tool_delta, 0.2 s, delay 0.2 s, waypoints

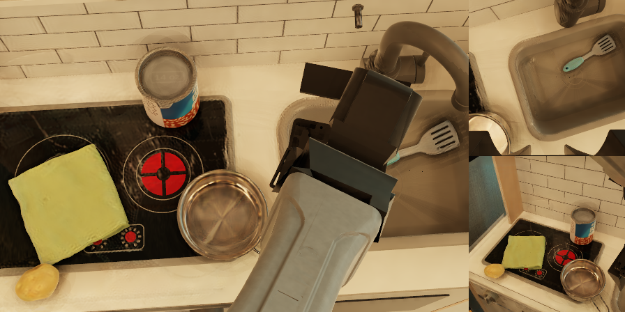R 88 739 158, 10 94 32, 98 -3 -22, 41. Camera 811, 0 96 29, 100 0 0

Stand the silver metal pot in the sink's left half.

R478490485514483460499
